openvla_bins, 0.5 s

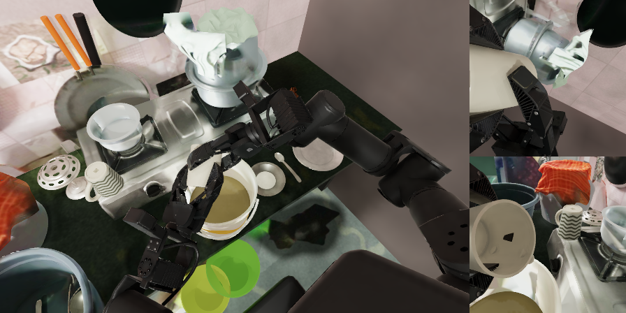R -81 30 587, -79 49 37, 52 21 83, 76. L -73 20 582, 28 -85 44, 85 1 -53, 76. Camera 819, 0 -54 -84

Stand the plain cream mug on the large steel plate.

128 129 128 129 128 127 82 127 127 127 128 128 129 255
